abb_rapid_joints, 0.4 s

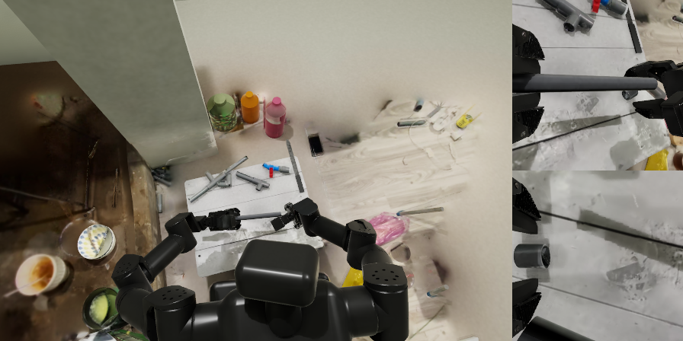R joints -35 -18 78 -51 31 16 40, 385 -140 20, 11 5 -99, 91 39 13, 51. L joints -28 44 -68 -79 0 -1 -29, 377 114 137, 20 -60 -77, -97 0 -26, 21. Camera 57 43 1509, 37 -2 -93, -9 -100 -1
T_ROB_R: MoveAbsJ [-34.9,-17.6,78.1,-51.4,30.9,16.4,40.3], vmax, fine, tool0;
T_ROB_R: g_MoveTo 51.1;
T_ROB_L: MoveAbsJ [-27.8,43.9,-67.7,-78.7,0.5,-0.5,-29.0], vmax, fine, tool0;
T_ROB_L: g_MoveTo 20.5;

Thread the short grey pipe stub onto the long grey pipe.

T_ROB_R: MoveAbsJ [-35.4,-16.3,78.5,-48.3,30.6,14.9,39.7], vmax, fine, tool0;
T_ROB_R: g_MoveTo 0.0;
T_ROB_L: g_MoveTo 0.0;
